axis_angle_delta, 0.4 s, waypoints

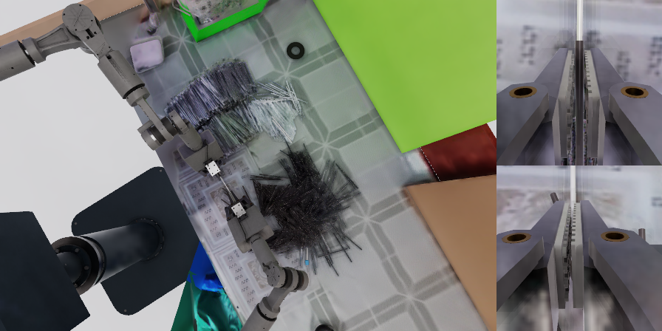R 424 -76 38, 1 66 -75, 100 -1 0, 1. L 425 18 32, 0 -32 -95, -100 0 0, 5. Camera 466 -110 1049, 5 9 -99, 84 -54 -1

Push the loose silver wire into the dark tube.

right position: 0.0 0.4 0.0; rotation: -0.29 0.80 -0.53 0.3; gripper: 0.0
left position: 0.0 0.0 0.1; rotation: -0.92 -0.34 -0.17 0.7; gripper: 0.0
